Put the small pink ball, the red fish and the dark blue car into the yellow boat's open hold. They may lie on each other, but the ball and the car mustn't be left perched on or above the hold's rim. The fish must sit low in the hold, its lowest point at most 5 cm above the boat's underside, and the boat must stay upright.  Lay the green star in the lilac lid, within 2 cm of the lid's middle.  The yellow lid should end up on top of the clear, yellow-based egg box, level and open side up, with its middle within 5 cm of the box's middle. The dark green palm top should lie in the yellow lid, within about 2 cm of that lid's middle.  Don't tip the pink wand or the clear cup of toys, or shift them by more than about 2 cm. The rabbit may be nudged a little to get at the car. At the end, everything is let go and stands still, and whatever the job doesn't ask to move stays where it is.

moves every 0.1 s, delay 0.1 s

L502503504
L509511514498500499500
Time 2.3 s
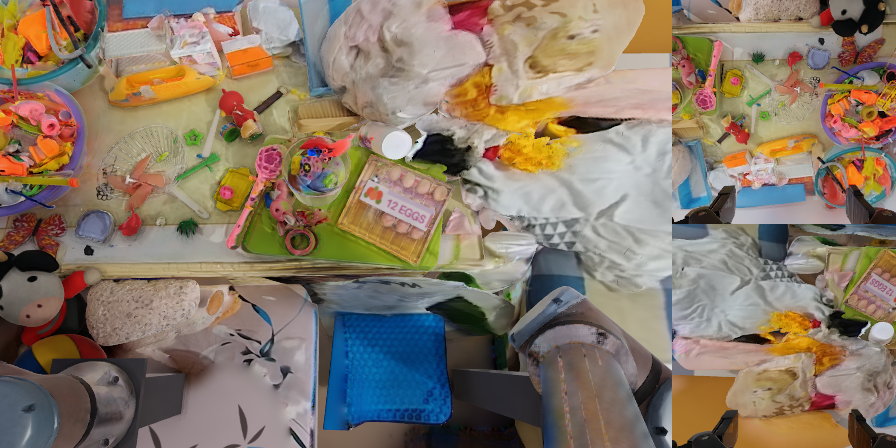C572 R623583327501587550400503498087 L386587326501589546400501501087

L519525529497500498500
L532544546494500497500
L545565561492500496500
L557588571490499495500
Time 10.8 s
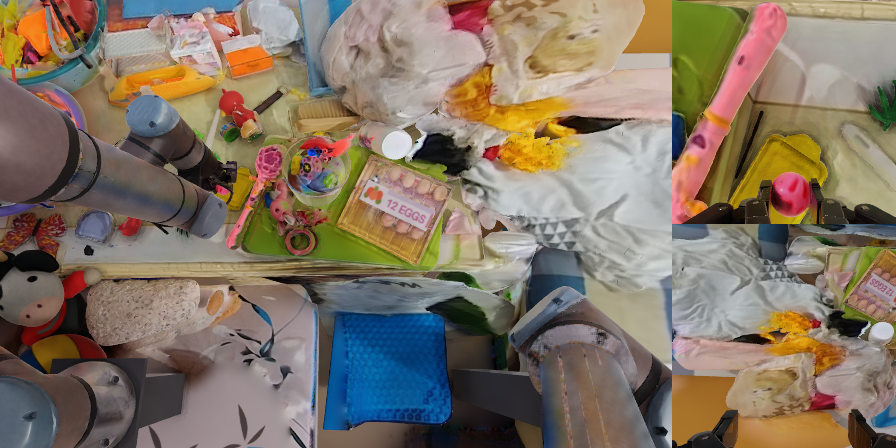C572 R623583327501587550400503498087 L434726348514599501402514489033

L499497500
hold
L500502500
L501503500
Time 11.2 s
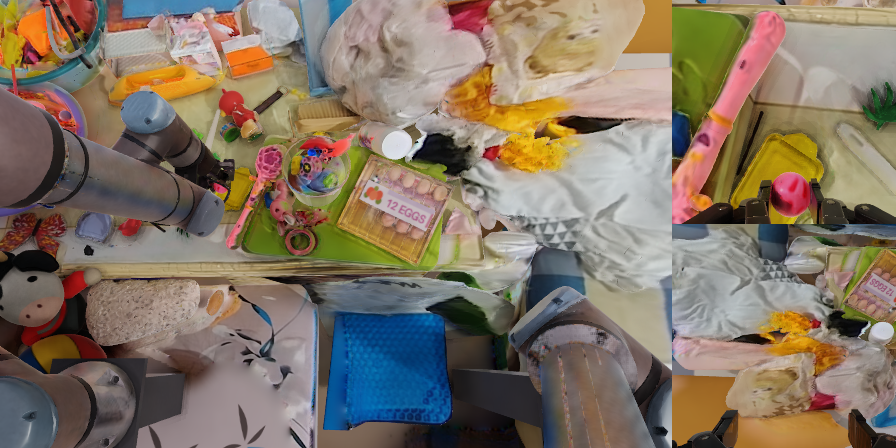C572 R623583327501587550400503498087 L434725348514599501402514489033

L501503500
L501503500
L501503500
hold
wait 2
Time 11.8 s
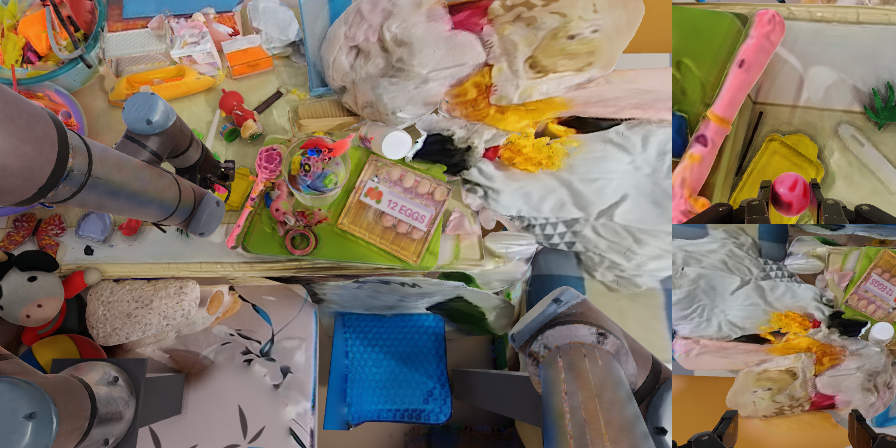C572 R623583327501587550400503498087 L434726348514599501402514489033

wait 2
L499499505
L497499518501499501490
L494500537
L489500560502497503490
L482500583503496504490
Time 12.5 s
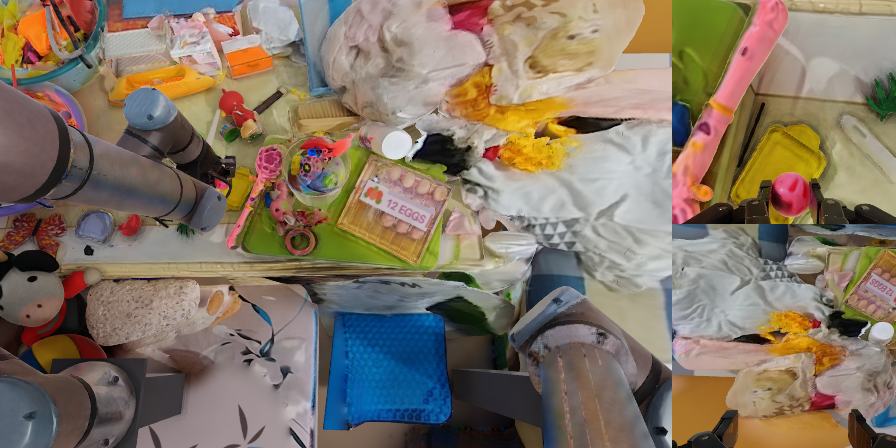C572 R623583327501587550400503498087 L434725352513599502402514489033

L474497603503495505490
L463494617504494506490
L452489626504494507490
L459490598503495505490
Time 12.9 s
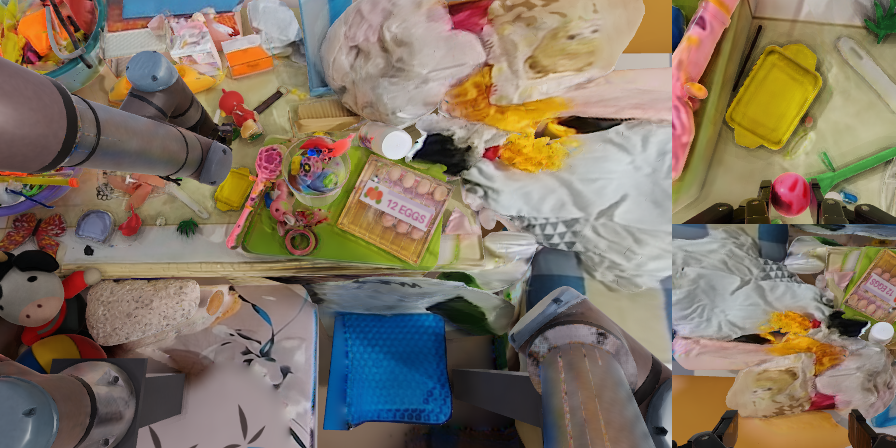C572 R623583327501587550400503498087 L427725379509599506402510484033

L451487597503495506490
L444483595502495506490
L435480597502494506490
L429477594502494506490
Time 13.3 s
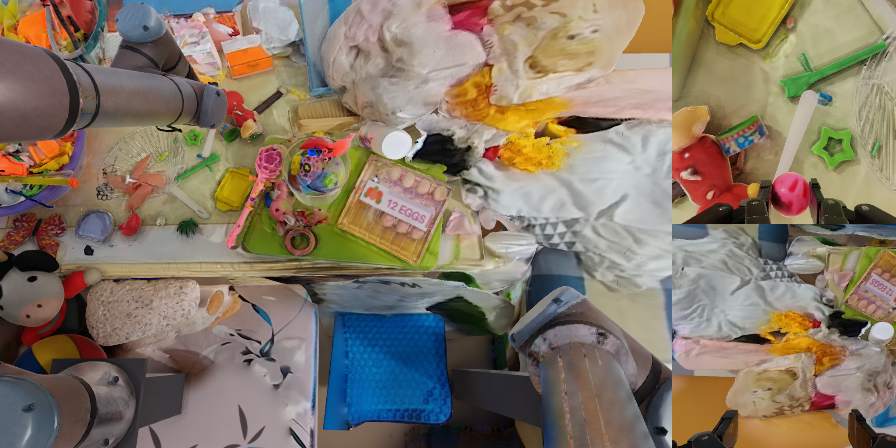C572 R623583327501587550400503498087 L416721403504600508402505480033

L429477583502495506490
L436479567501496505490
L450484548501497504490
L466489530500498503490
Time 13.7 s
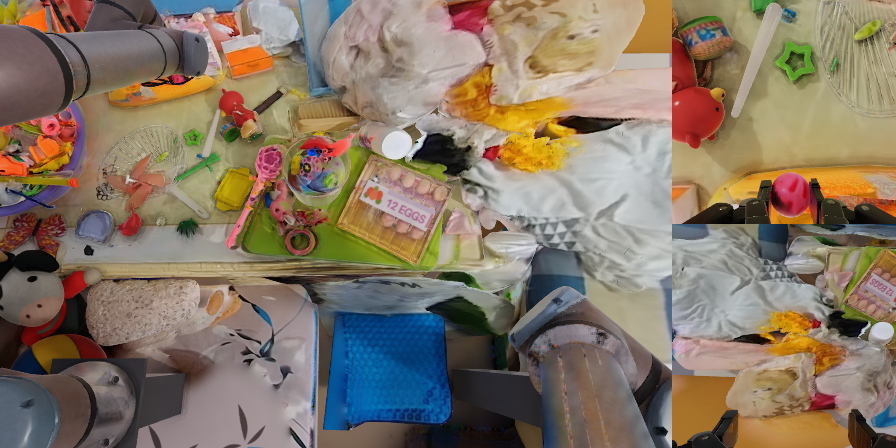C572 R623583327501587550400503498087 L401716420499600510403502477033

L479494517
L489497508
L494499504
L496500502
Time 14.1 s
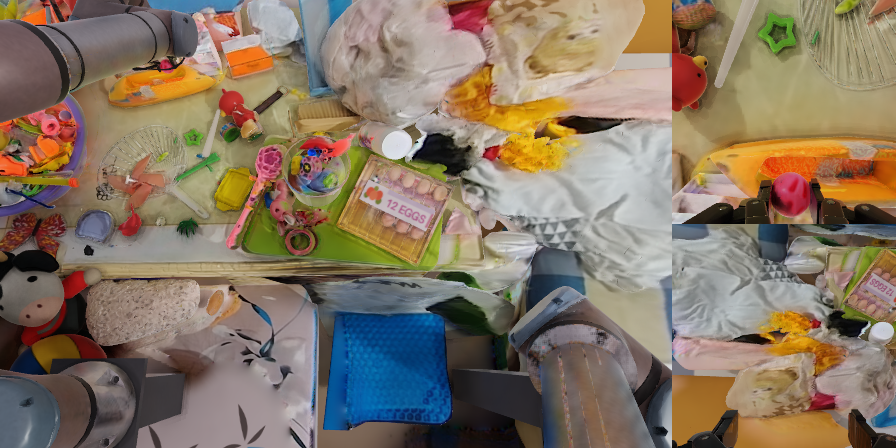C572 R623583327501587550400503498087 L395714426497599510403500475033

L497501501
L498501500
hold
hold
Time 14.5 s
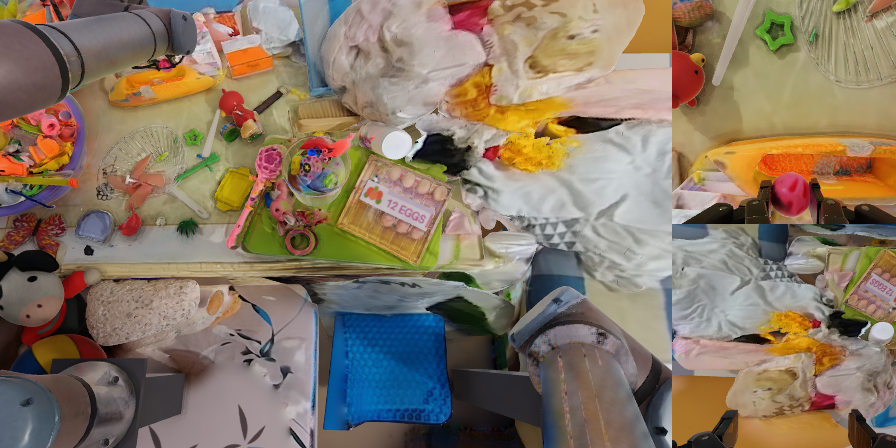C572 R623583327501587550400503498087 L394714426497599510403500475033

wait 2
L498503499
L495506498500501500490
L492508497
L492509497500502500490
L494511498
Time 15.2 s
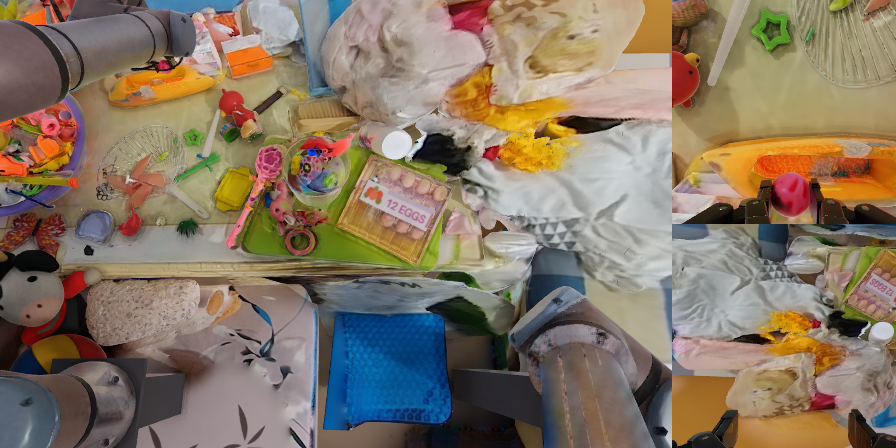C572 R623583327501587550400503498087 L393716426497599510403499476033

L496513498
L498514499
L499515499
L500516500
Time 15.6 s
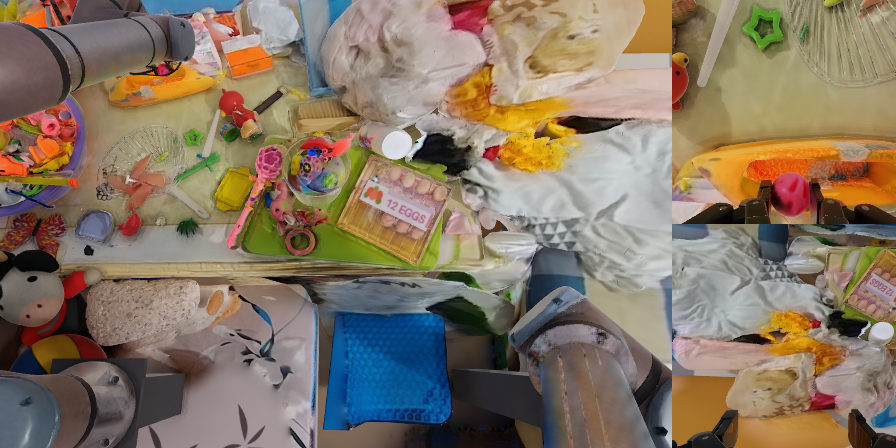C572 R623583327501587550400503498087 L392719426497599510403499477033

L500516500
L500515500
L500512500
L501511501
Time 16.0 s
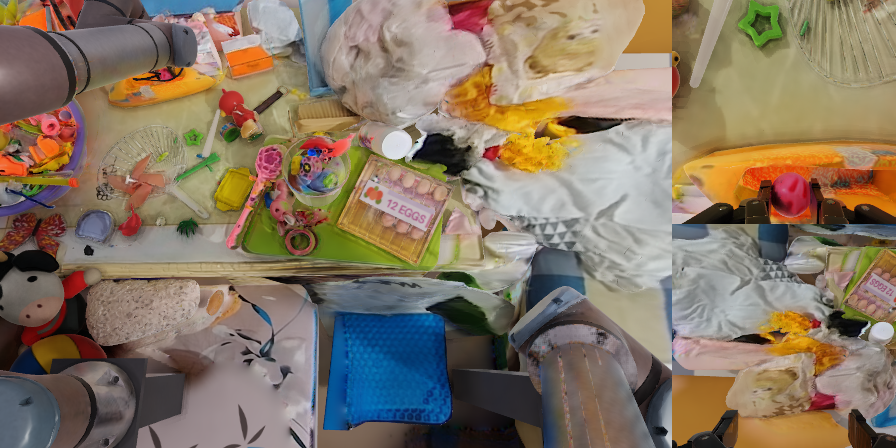C572 R623583327501587550400503498087 L392722425497600509403499477033

L501510501
L501509501
L501509501
L501508501
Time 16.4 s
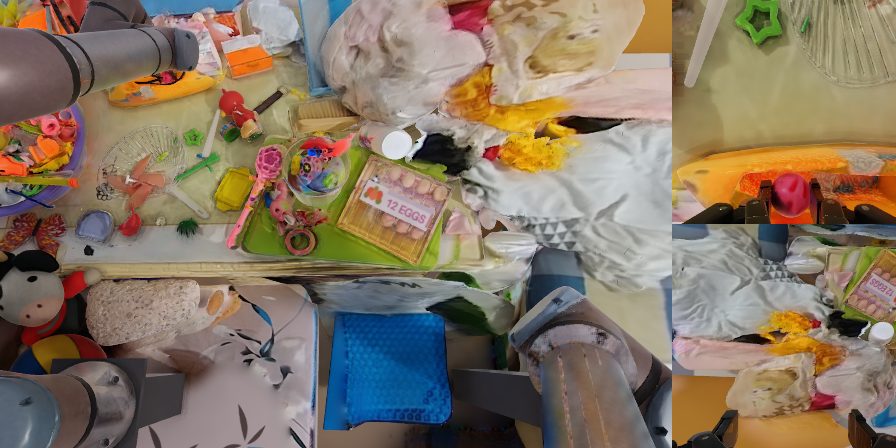C572 R623583327501587550400503498087 L392725425497600509403499477033

L501508501
L501507501
L501506501
L501505501
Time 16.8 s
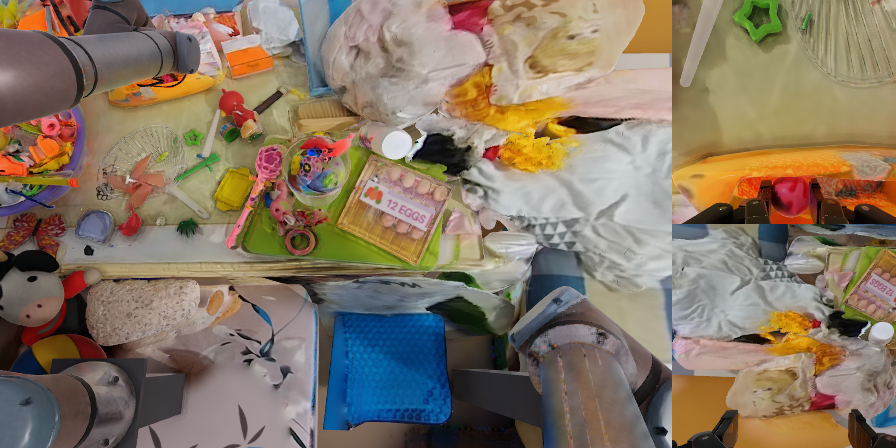C572 R623583327501587550400503498087 L392727425497600509403499477033

L501505501
L501504501
L501504501
L501504501
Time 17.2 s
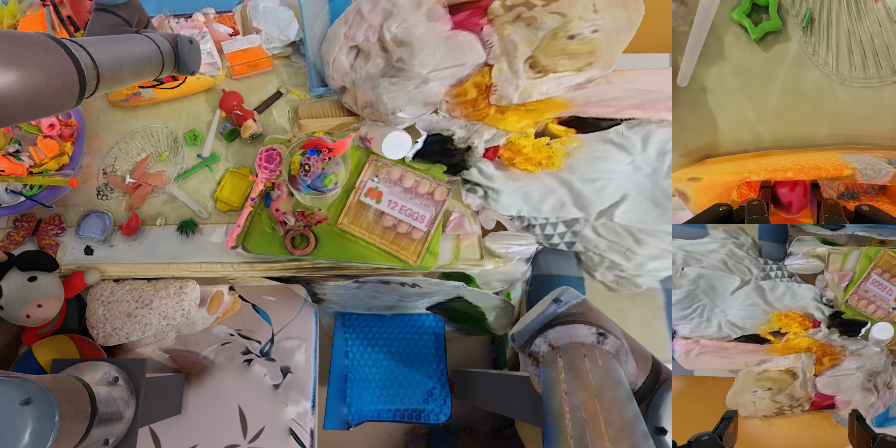C572 R623583327501587550400503498087 L392728425497600509403499477033

L501504501
L501504501
L501503501
L501503501
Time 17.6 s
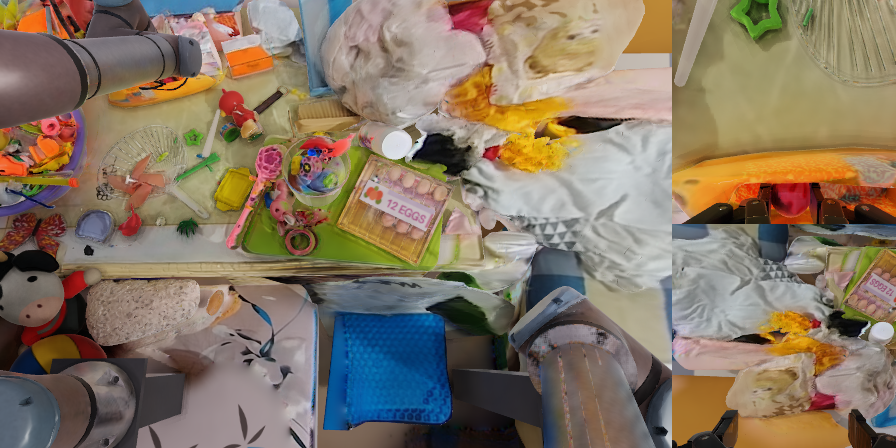C572 R623583327501587550400503498087 L392729425497600509403499477033

L501503501
L501504501
L501503501
L501502501
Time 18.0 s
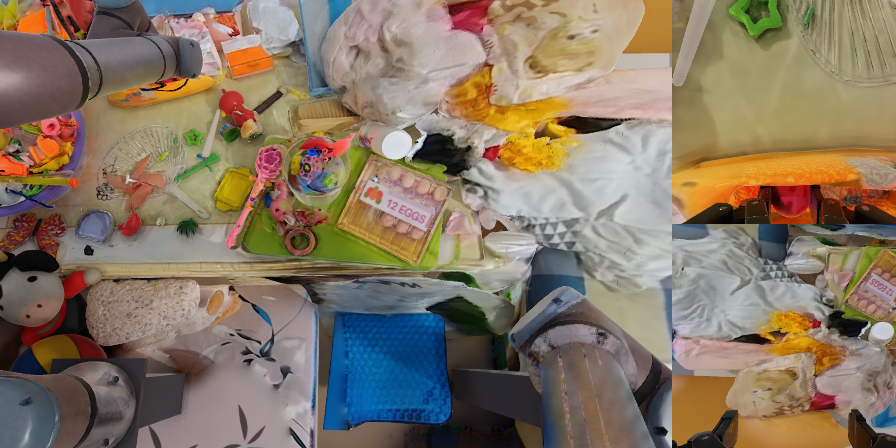C572 R623583327501587550400503498087 L392730425497600509403499477033

hold
hold
hold
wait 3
L500500500500500500514
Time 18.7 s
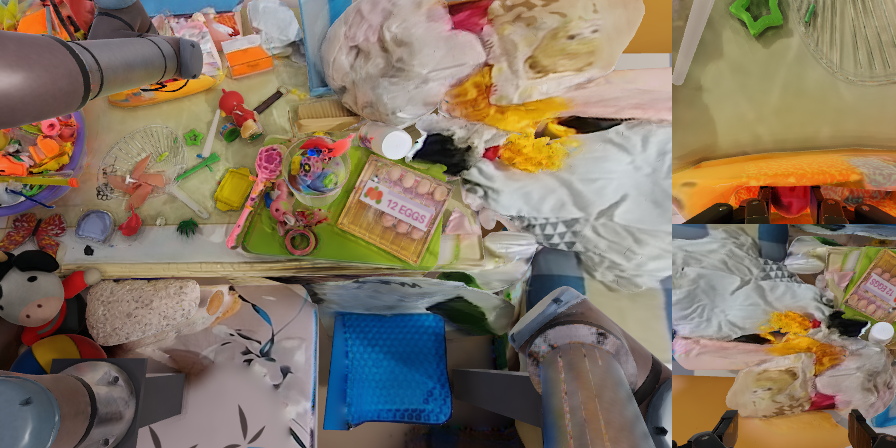C572 R623583327501587550400503498087 L392730426497599510403500477033

L500500500500500500511
L500500500500500500511
L500500500500500500511
L500500500500500500507
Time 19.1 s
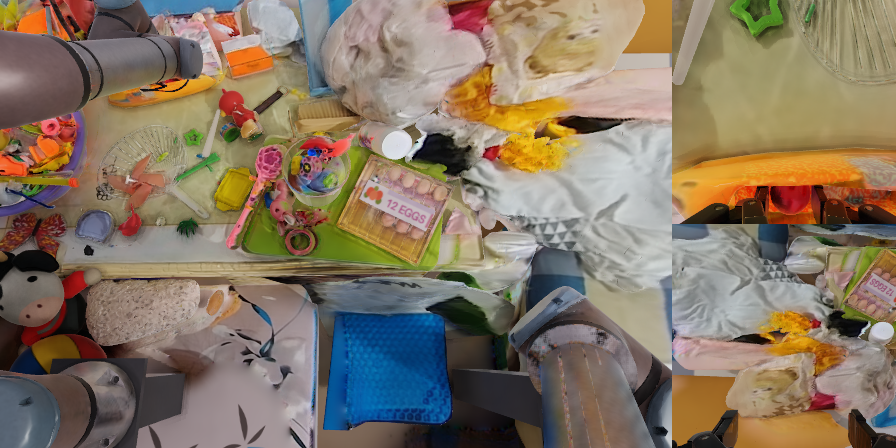C572 R623583327501587550400503498087 L392730426497599510403500477044

hold
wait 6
L500476500
L500451500
L505439490
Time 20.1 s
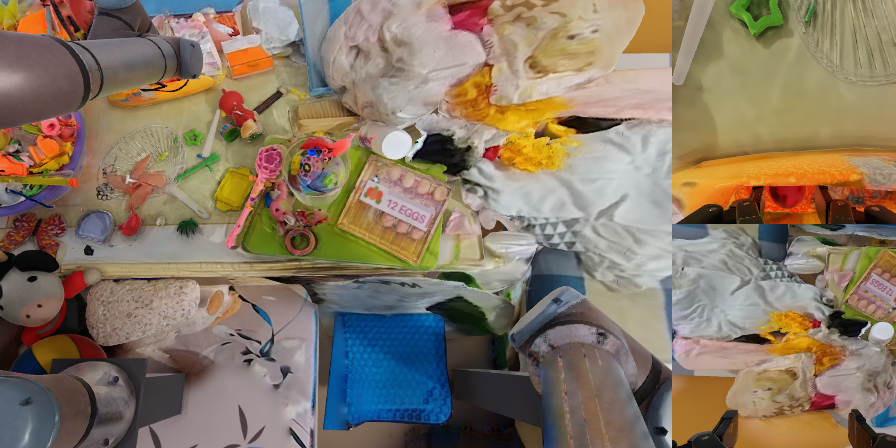C572 R623583327501587550400503498087 L392729426497600509403500477044

L510434481
L510451481
L507467485
L504481490
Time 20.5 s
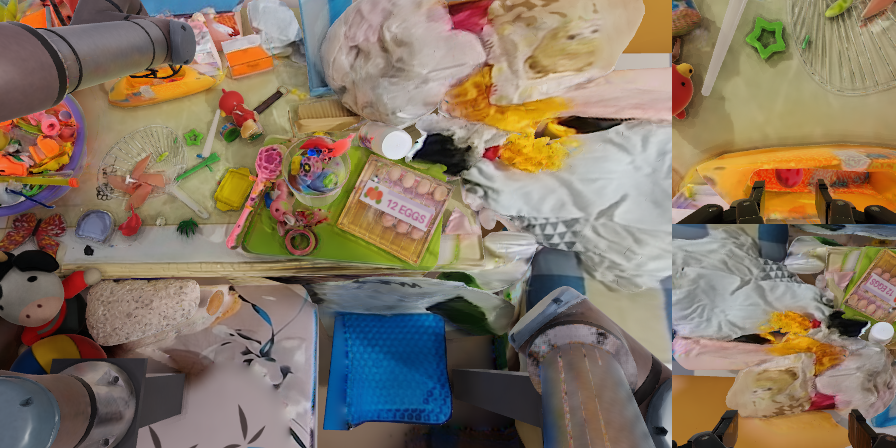C572 R623583327501587550400503498087 L394716423497600510403500477044

L502490495
L501494497
L500496499
L500497499
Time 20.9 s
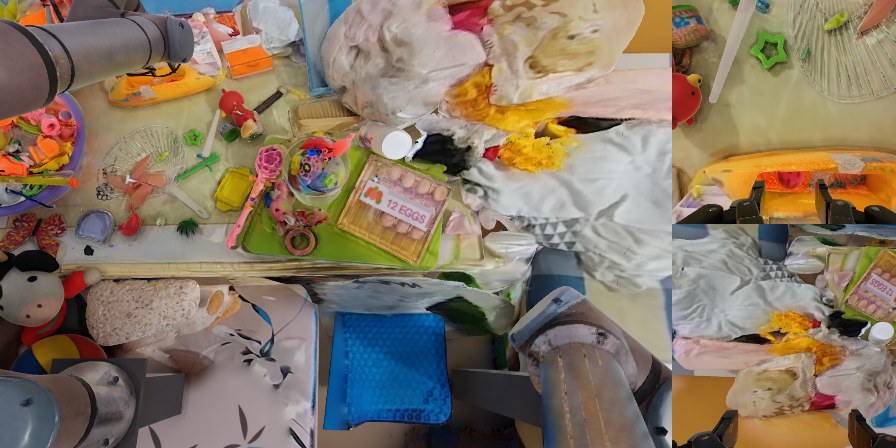C572 R623583327501587550400503498087 L395712421497600510403500477044

hold
hold
hold
hold
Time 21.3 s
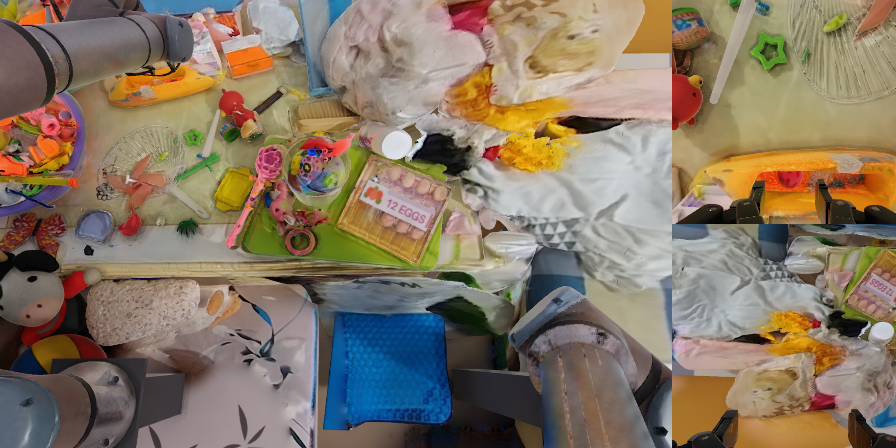C572 R623583327501587550400503498087 L395712421497599510403500477044

hold
L504503497500501500500
L517508485499506500500
L534515467498512500500
L553522444497519500500
L568528421496526500500
L575532399495531500500
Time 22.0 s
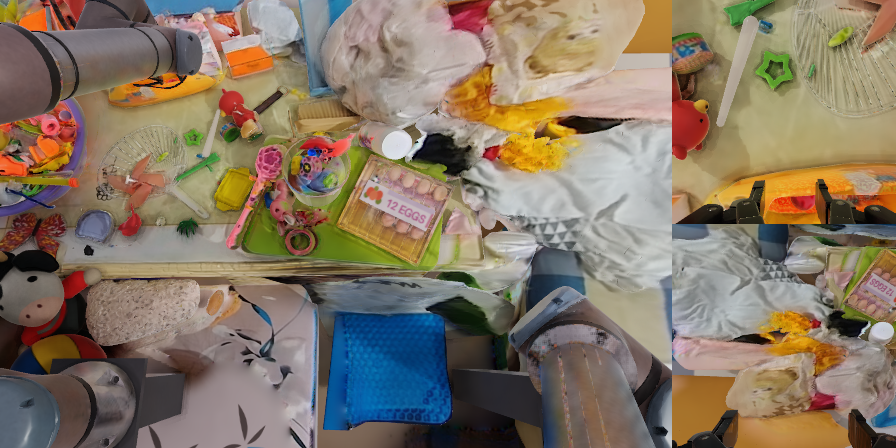C572 R623583327501587550400503498087 L404716412498600508401499488044

L559525416496526500500
L557524404496528500500
L551522396496529500500
L547520386495531500500
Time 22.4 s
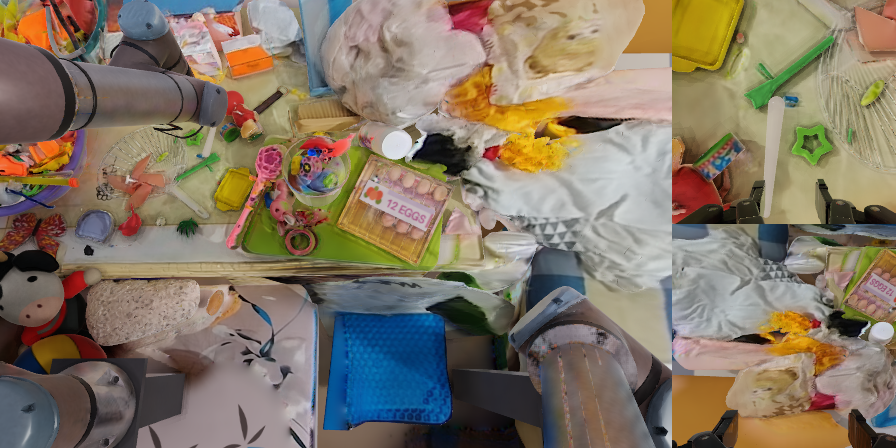C572 R623583327501587550400503498087 L418722392499600505400499509044

L540517385495531500500
L530513396496527500500
L520509419497521500500
L512505446498514500500
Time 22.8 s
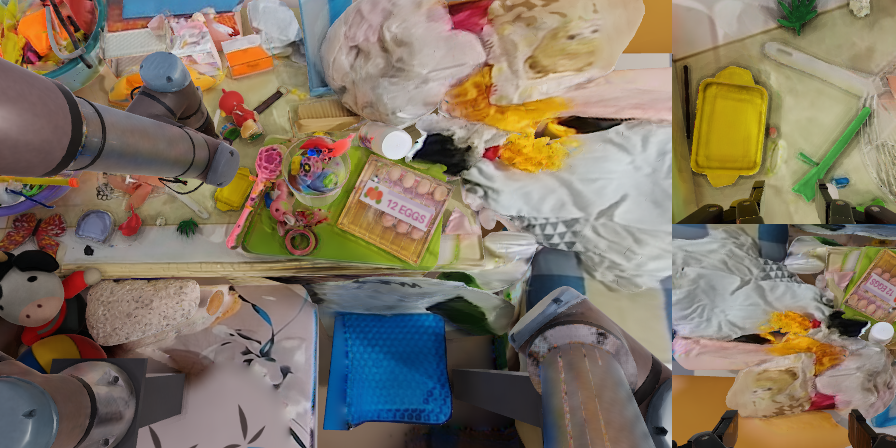C572 R623583327501587550400503498087 L429727363500600501406500535044

L507503469499508500500
L504501484499505500500
L502500493
L501500497
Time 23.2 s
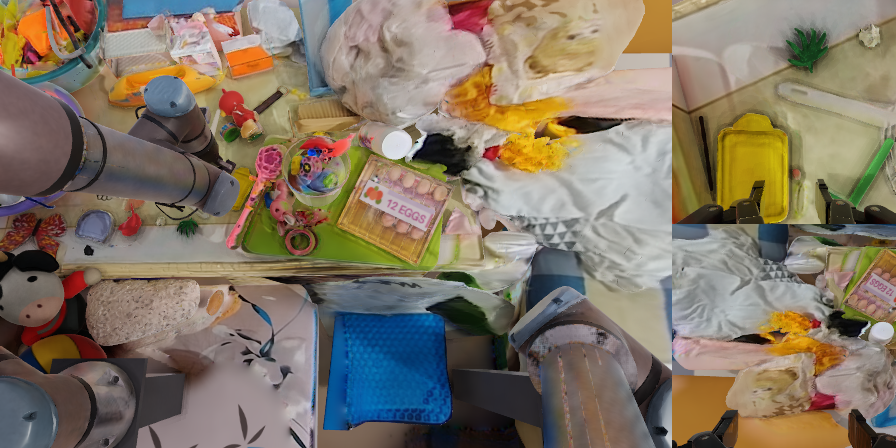C572 R623583327501587550400503498087 L430727356500600500409500541044

hold
hold
hold
hold
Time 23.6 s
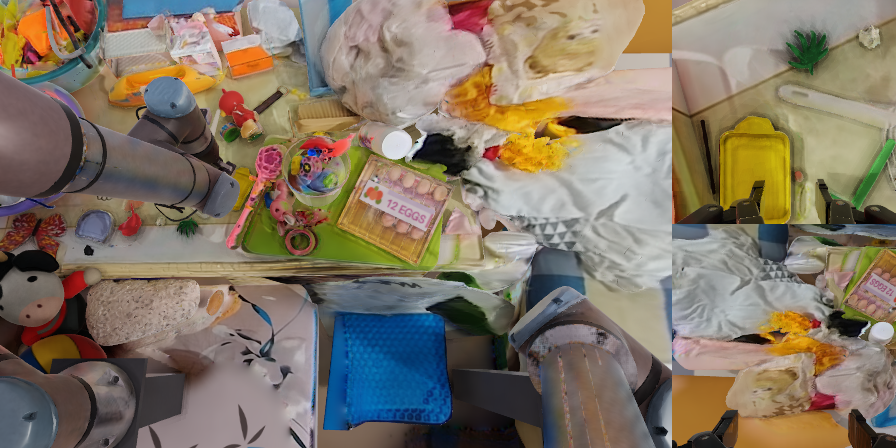C572 R623583327501587550400503498087 L430727355500600499409500542044

hold
L500504500501499500480
L500507500501499500480
L500511500501499500480
L499513499
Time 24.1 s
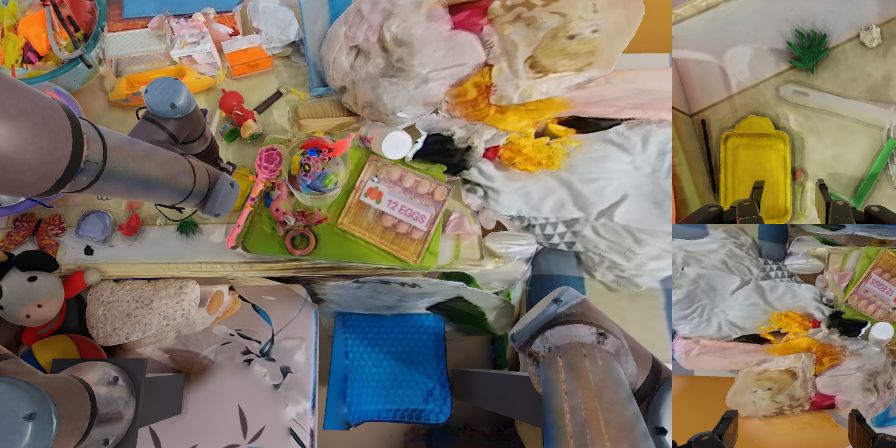C572 R623583327501587550400503498087 L431728355500600500409500542036

L499514499
L499513499500499500500
L499512499
L499511500
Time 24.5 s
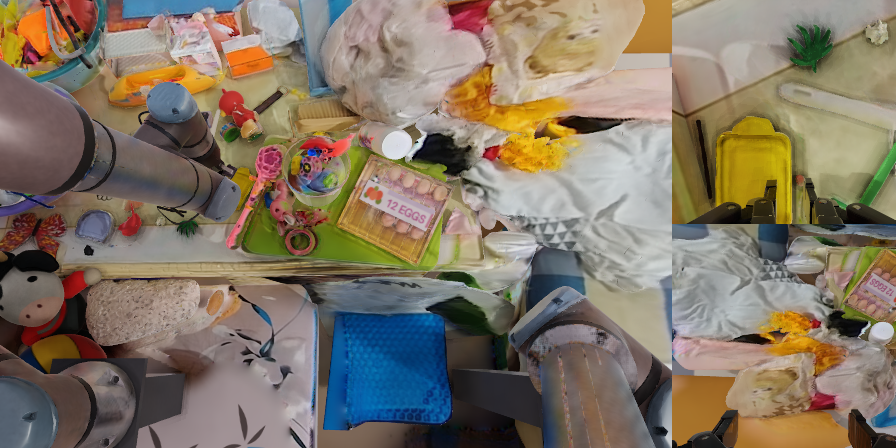C572 R623583327501587550400503498087 L430731355500600500409500542024

L500510500
L500509500
L500508500
L500507500500499500500
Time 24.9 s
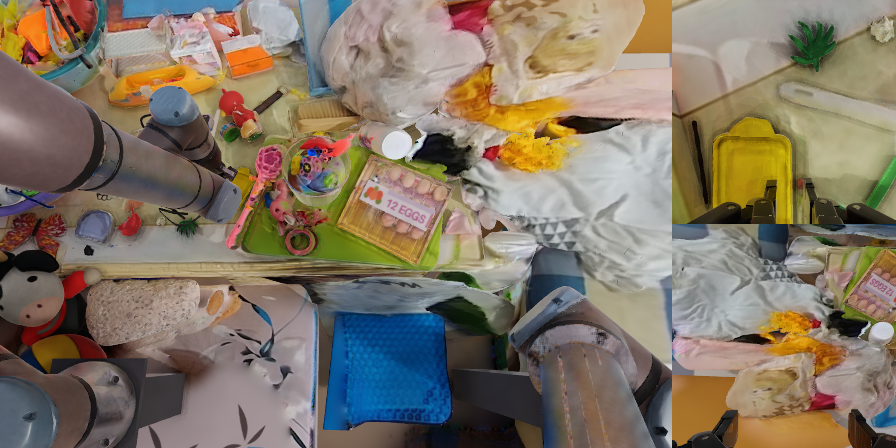C572 R623583327501587550400503498087 L430733355500600500409500541024

L500507500
L500506500
L500506500
L500506500
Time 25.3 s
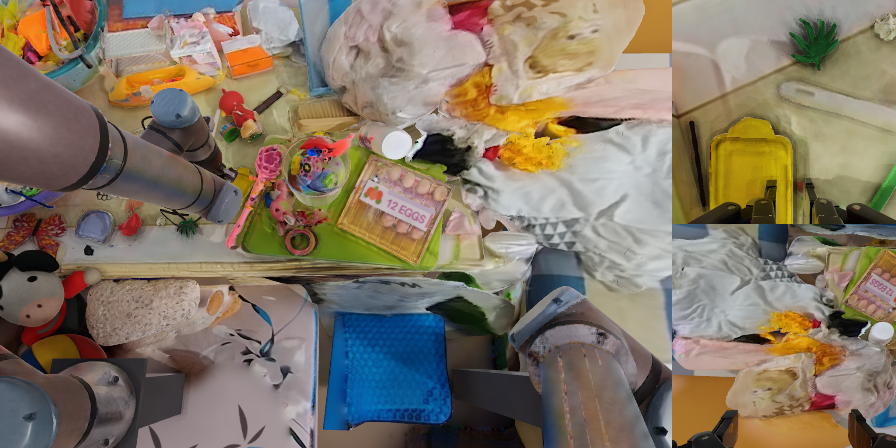C572 R623583327501587550400503498087 L430734355500600500409500541024

L500506501
L500505501
L500505501
L499505500
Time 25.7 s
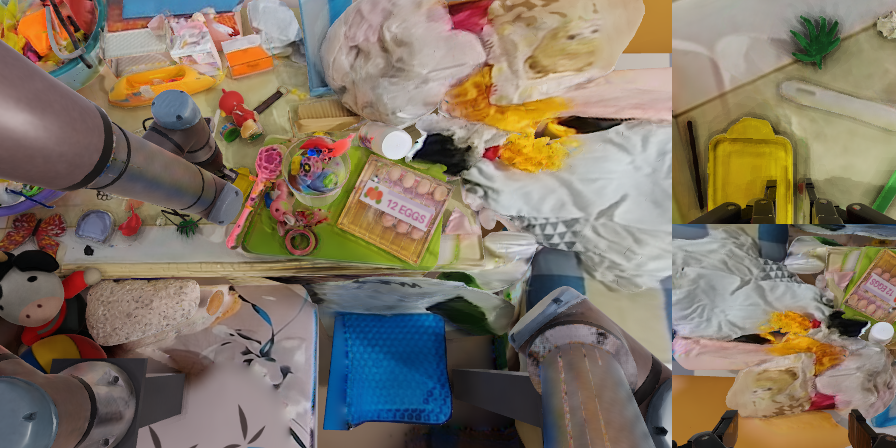C572 R623583327501587550400503498087 L431735355500600500409500541024

L499505500
L499505500500499500500
L499505500
L500505500
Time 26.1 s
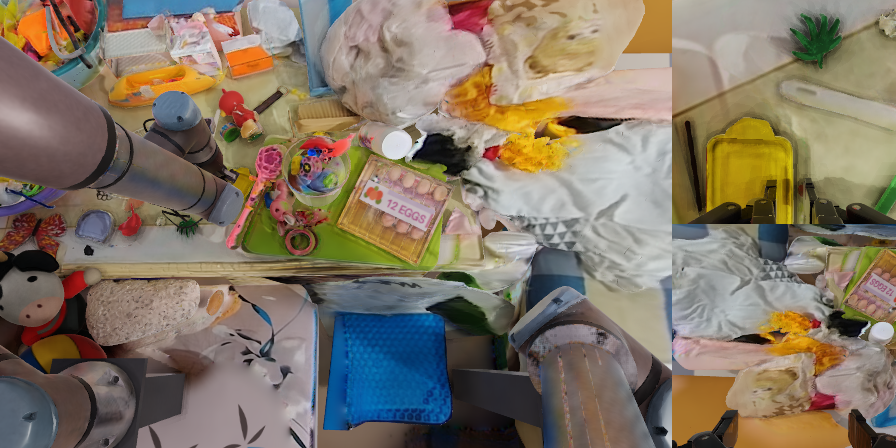C572 R623583327501587550400503498087 L430736355500600500409500541024

L500504500
L500503500
hold
hold
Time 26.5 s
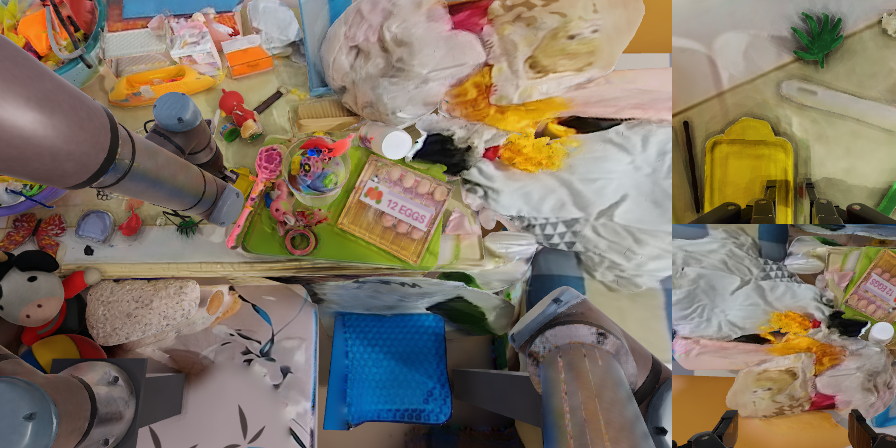C572 R623583327501587550400503498087 L430737355500600500408500540024

hold
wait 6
L499500500500500500476
L499500500500500500476
L499500500500500500476
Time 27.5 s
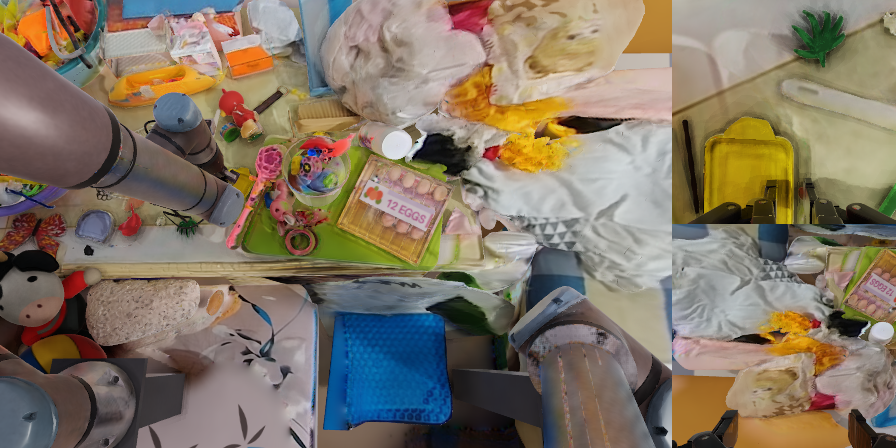C572 R623583327501587550400503498087 L431737355500600500408500540023

hold
L499497499499500500493
L499497499
L499497499
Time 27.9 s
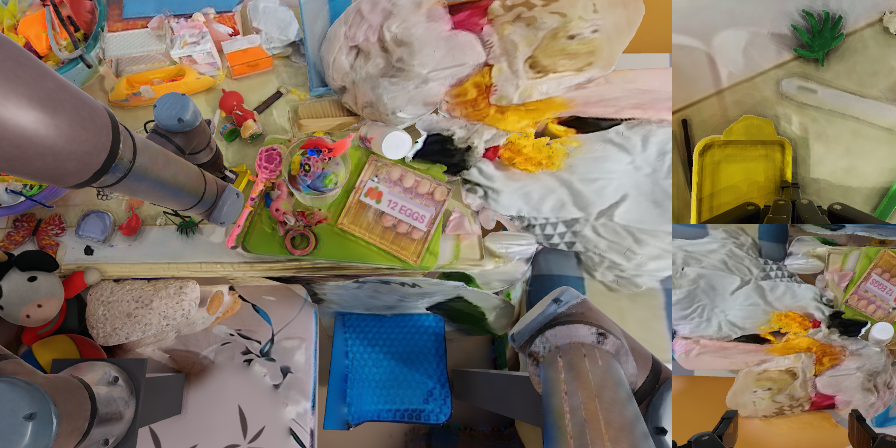C572 R623583327501587550400503498087 L430737355500600500408500540001

L499497500
L500497501
L500498501
hold
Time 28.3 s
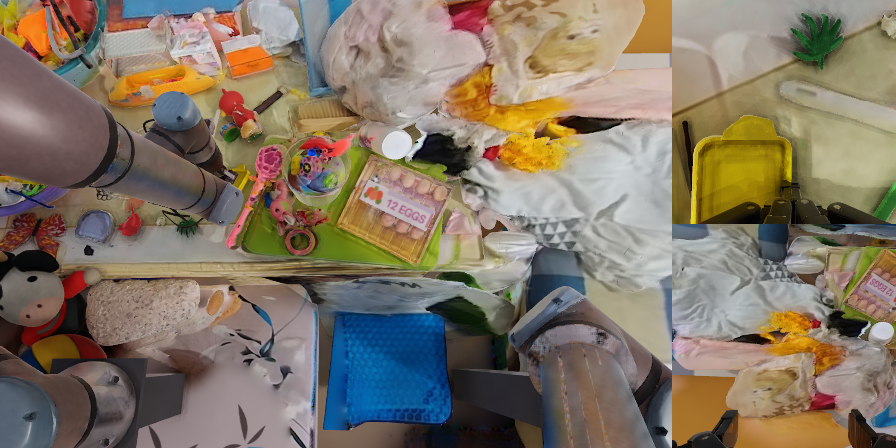C572 R623583327501587550400503498087 L430737355500600499408500540001

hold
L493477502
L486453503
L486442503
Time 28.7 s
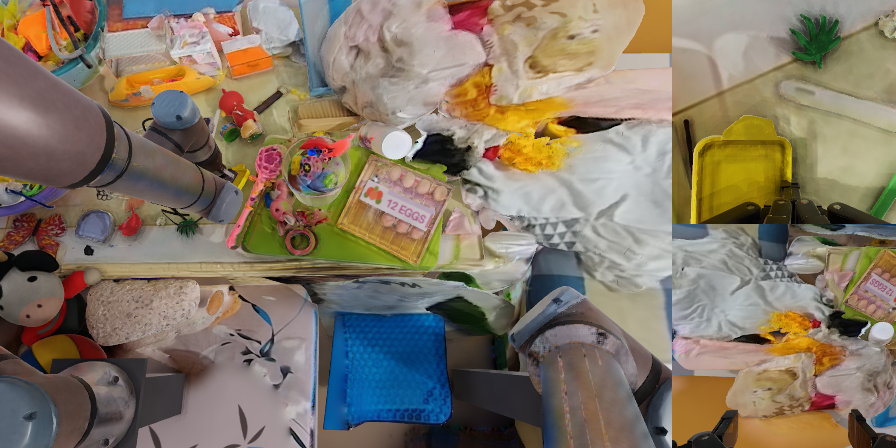C572 R623583327501587550400503498087 L430735355500600500408501540001

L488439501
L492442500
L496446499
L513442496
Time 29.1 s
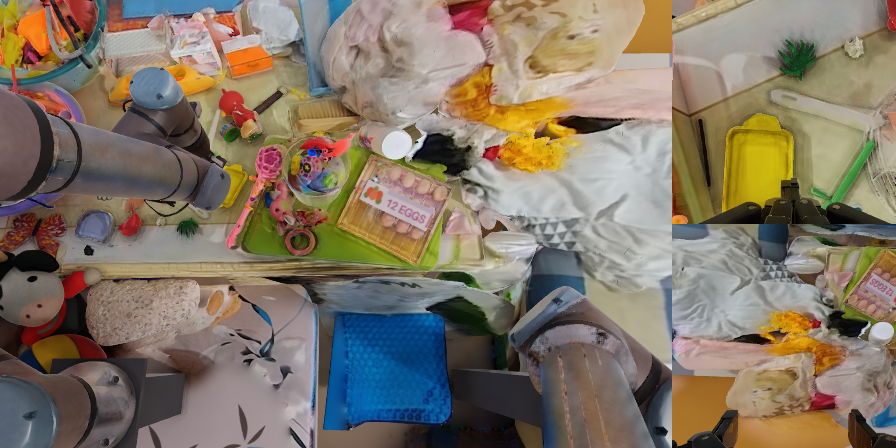C572 R623583327501587550400503498087 L427720356500600500408501540000

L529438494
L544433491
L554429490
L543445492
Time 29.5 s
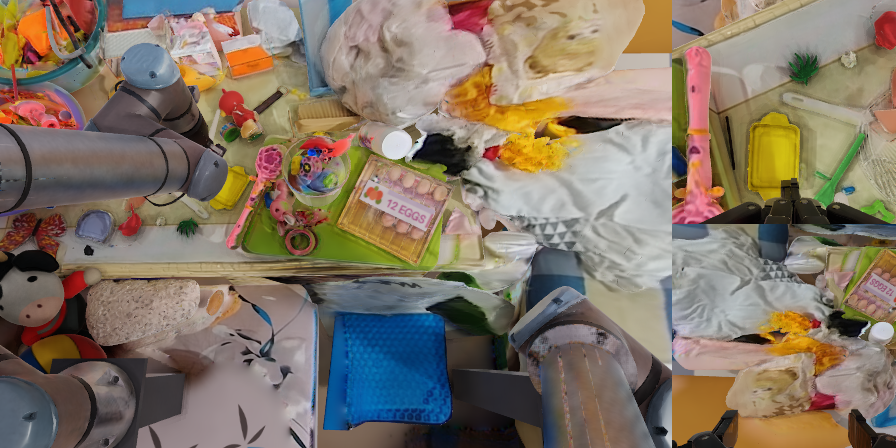C572 R623583327501587550400503498087 L434704355500600500408501540000

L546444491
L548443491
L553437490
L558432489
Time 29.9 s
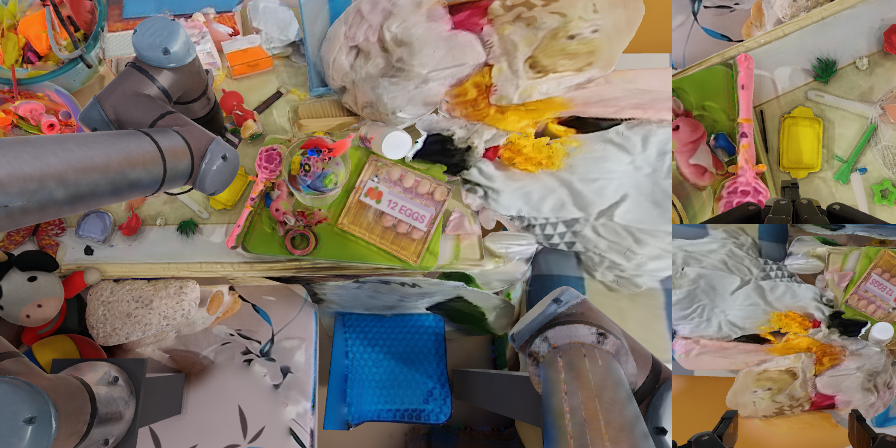C572 R623583327501587550400503498087 L444691353500600500408500540000

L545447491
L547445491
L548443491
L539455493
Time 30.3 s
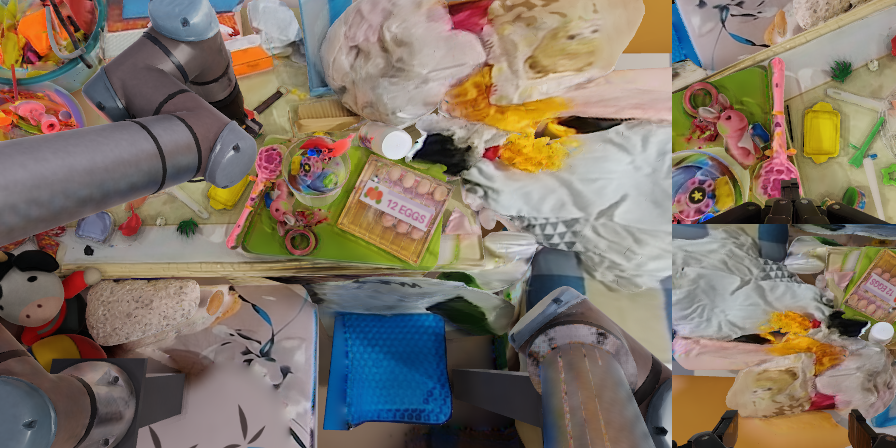C572 R623583327501587550400503498087 L457675351500600500408500540000

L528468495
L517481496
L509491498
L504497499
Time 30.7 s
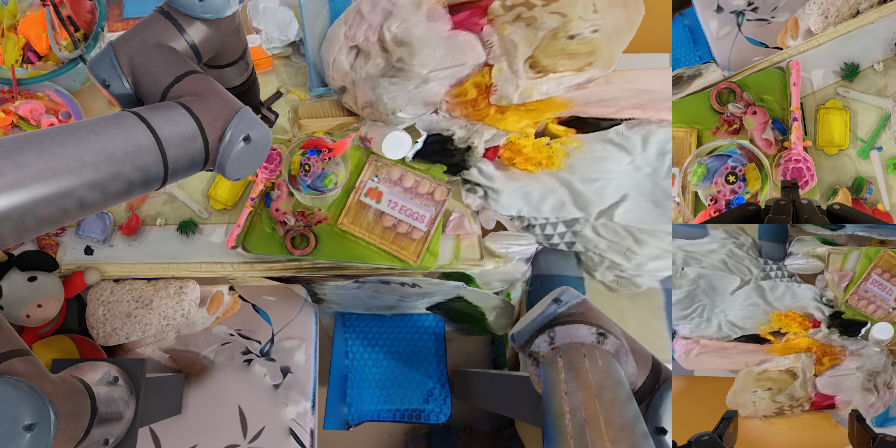C572 R623583327501587550400503498087 L464667350500600500408500540000

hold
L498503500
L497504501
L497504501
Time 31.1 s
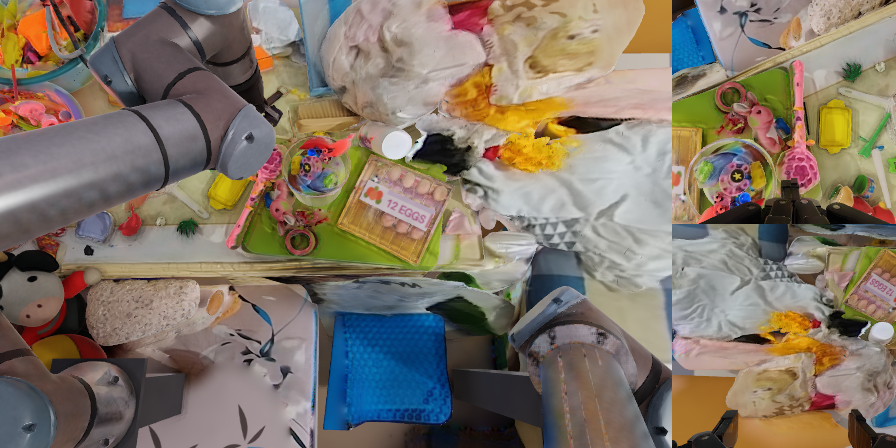C572 R623583327501587550400503498087 L465666350500600500408500540000

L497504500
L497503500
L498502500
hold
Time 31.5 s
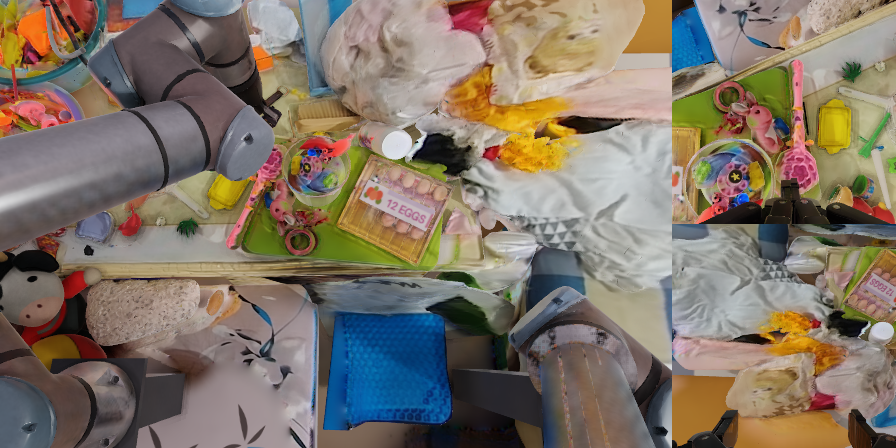C572 R623583327501587550400503498087 L464667350500600500408500540000

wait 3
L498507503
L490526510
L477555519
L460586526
